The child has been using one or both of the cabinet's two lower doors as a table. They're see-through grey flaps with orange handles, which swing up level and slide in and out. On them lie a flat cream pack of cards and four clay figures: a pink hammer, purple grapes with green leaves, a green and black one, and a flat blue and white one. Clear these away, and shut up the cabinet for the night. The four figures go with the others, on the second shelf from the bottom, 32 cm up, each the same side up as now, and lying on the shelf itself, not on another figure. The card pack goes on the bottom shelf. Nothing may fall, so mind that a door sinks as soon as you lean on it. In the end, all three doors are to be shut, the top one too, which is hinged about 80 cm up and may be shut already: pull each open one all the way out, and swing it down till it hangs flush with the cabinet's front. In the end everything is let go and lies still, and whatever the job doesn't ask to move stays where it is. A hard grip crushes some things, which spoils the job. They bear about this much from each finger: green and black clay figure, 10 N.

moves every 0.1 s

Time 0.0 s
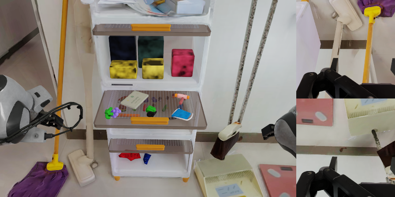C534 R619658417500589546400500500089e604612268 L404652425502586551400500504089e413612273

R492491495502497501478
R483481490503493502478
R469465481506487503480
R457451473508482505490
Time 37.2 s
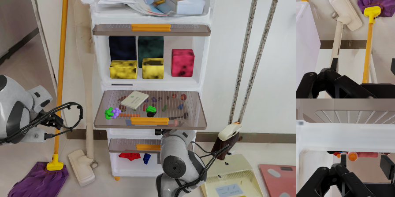C534 R524668453507530595400501507061e544634287 L404652425502586551400500504089e413612273

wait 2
R500495491 L507490495502499500490
R500490483 L515479490503498500490
R500488477 L522468485505498499492
R501489474 L528462480505497499500
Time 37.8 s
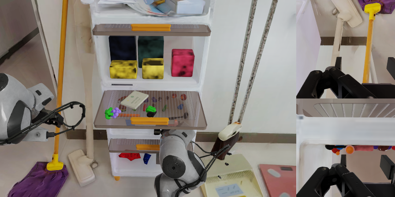C534 R523666450506531595400500506061e546635284 L406648424501585553400499503079e413614271

R504491474 L531460477505497498500
R506494481 L526470480504498498500
R508495482 L526471481504499497500
R510497481502502500500 L528471481504499497500
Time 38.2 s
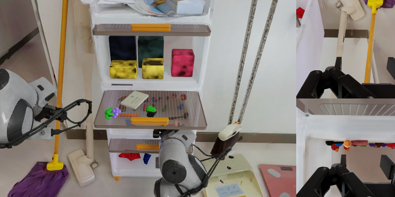C534 R522663444505531595400501505061e551637277 L412637419499581559400499500079e415621266

R511497477 L532467480504499497500
R510498480 L527473483503499497500
R514501478501505501500 L529472485503501497500
R519504478501507501500 L532472486503503497500
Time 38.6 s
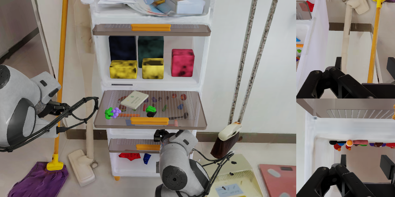C534 R523663437507532594400501507061e555642270 L420627414500577563400500500079e414626263

R523505476501509501500 L536468487504505497500
R520503481502507501500 L531475489503504498500
R524502477502509501500 L533475490503506497500
R529503474501510501500 L536475492503508497500
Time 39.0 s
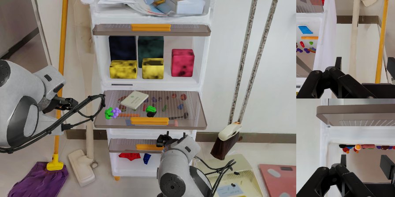C534 R527665430514533593401501515061e561650264 L428618412504574568400501505079e412627262

R533504470500512501500 L541472493503511497500
R528502475501510500500 L535477494502509498500
R528498474500509500500e530513482 L538478498503511498500
R529494474499509500500e532503484 L541479502503513498500
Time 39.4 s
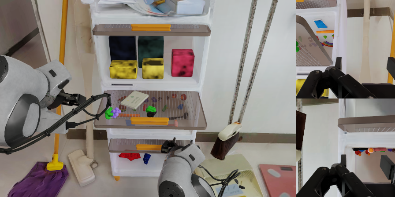C534 R533666422521535591403500523061e567657258 L436612410510570570401502513079e409627262

R532493472496510501500 L546477505504516498500
R524496479496507502500 L537482507503513499500
R525493477494506502500 L539486510503513499500
R527488474493507502500e533482491 L542489512503513499500
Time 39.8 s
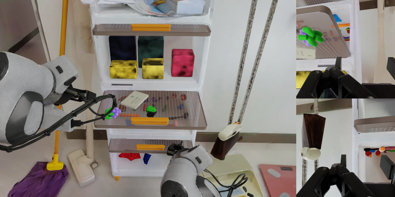C534 R540663413528541587405499531061e577657254 L448606410520566572403502525079e404625264

R531484470491508503500e537478492 L549489514504514499500
R524489477493506502500 L539492511502511500500
R523491477491505503500 L540497513502510500500
R526491478490505502500 L543500515502510500500
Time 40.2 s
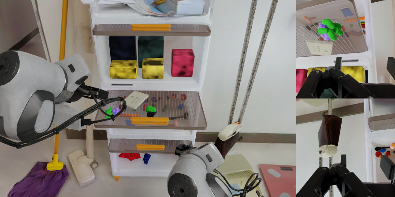C534 R546657404531549582407498537061e586654251 L458605412527564572406501534079e401621267

R530487476489506503500e531473499 L550503518503511500500
R523489483492504501500e527473501 L540503515502509500500
R522490486491502501500 L540507516501508500500
R524493488490502502500 L542510517502508499500
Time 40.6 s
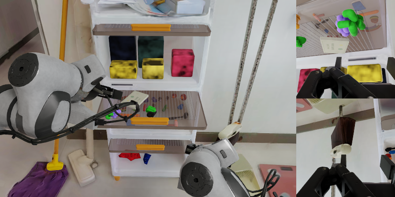C534 R553652398532555577408498540061e594651250 L468606415531562572408500540079e401616271

R529491489489503502500 L547512518502509499500
R523494494491501500500e521472505 L539512515501507499500
R528491497490500500528e523471506 L534512514501506500500
R533491499488498500528 L531511513501506500500
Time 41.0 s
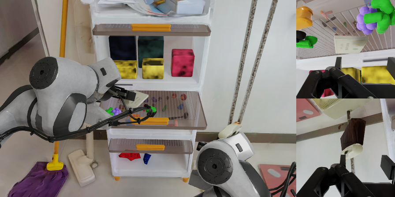C534 R561649393532562571410497543063e600648250 L479608419535561571411500545079e401611275

R535492501488497501526 L528509511501506499500
R538493507487496501516 L522507507501505499500
R542494511488495500508e520471509 L514505505500504499500
R545495515488494500500e518470510 L509503503500503499500
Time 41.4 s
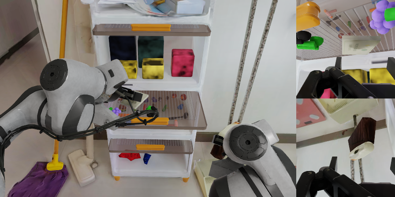C534 R573643392527571565409497541089e605643251 L484610421538560571412499547079e402607278

R546496517488493500500 L507501502
R546497518488493500500 L506501501
R546497519488493500500 L506501501
R534500517491495499500 L505501501
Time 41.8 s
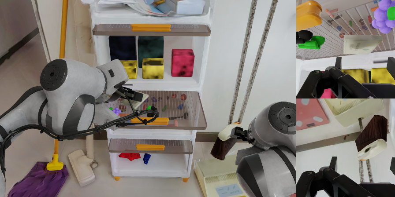C534 R586640395519578559406497535089e610638253 L485610421539560570412500548079e402607279

R533498517491495499500 L504502501
R532496517492496498500 L502501501
R534494517492496498500
R532494516493497498500
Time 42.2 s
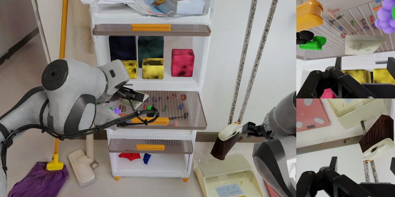C534 R595639397514582555405496530089e612634254 L486611422540560570413500549079e402607279

R528495515493498497500
R524496514494499497500
R521497513495499497500
R519498512495499497500
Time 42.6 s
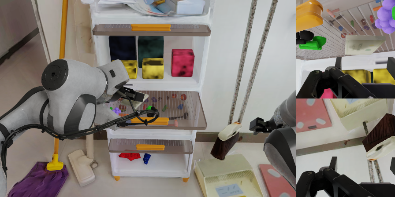C534 R600637399512584553404496528089e612630256 L486611422540560570413500549079e402606279

R518498512495499496500
R518498511496499496500
R518499511496500496500
R517499511496500496500
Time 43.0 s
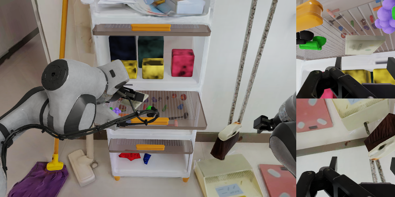C534 R603636400511585551404496526089e613628257 L486611422540560570413500549079e402606279

R514500510497500496500
R511501510497500496500
R510502509497500496500
R509502509498501496500
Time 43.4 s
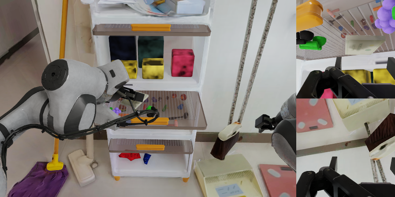C534 R604636400510586550403496526089e613627258 L486611422540560570413500549079e402607279

R509502509498501496500
R509502508498501496500
R507501508498501497500
R505501507
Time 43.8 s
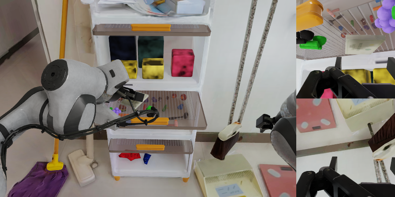C534 R605636401512586549404499526089e612626259 L486610421540559570413500549079e402607279

R502500505
R500499503
R499499501
R498499500
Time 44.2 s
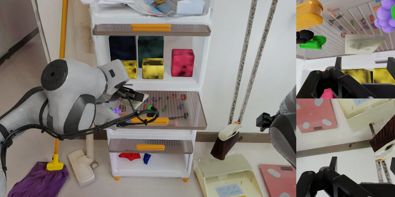C534 R606637402513587547404500527089e611623260 L486610421540559570413500549079e402607279

hold
hold
hold
hold
R499501498
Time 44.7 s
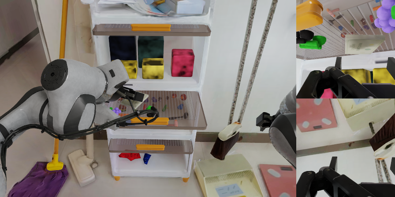C534 R606636402513587548404500527089e611623260 L486610421540559570413500549079e402607279

R499501498
R499502499
R499502499
R499503499
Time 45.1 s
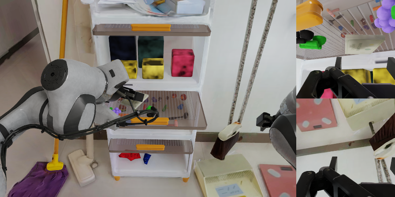C534 R606636402513586548404500527089e611624260 L486610421540559570413500549079e402607279

R499502500
hold
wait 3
L501508502
L503514504499500501500
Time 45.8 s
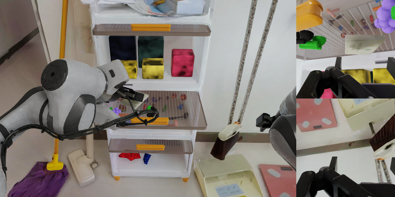C534 R606636402514586548404500527089e611624259 L486611421540560570413500549079e402607279

L505520506
L507522508
L508516507
L507510506
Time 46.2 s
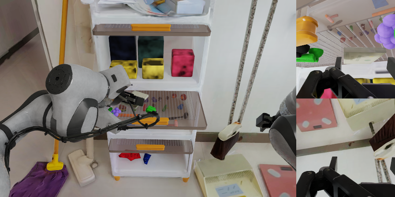C534 R606636402513586548404500527089e611624259 L486616423538562569413500549079e402606280

L506504504
L506502503
L506501502501501499460
L506501502501501499460
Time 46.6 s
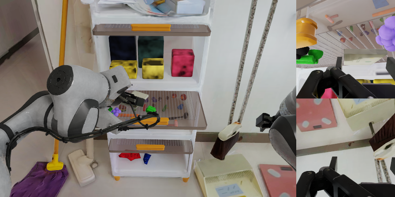C534 R606636402513586548404500526089e611624259 L486617423539561569413500549072e402606280

L505501502501501500460
L504501502501500500460
L502501501500500500460
L500501501500500500460
